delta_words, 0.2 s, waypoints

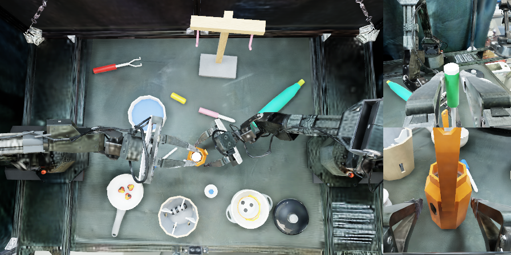R 11 790 1, -81 40 -43, -46 1 89, 64. L -10 563 -3, 98 4 -18, -18 -1 -98, 20. Camera 843, -3 99 11, 100 3 0

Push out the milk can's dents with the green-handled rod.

R left 7 down 2 near 3 tipaway 0 open 1 L right 0 close 20
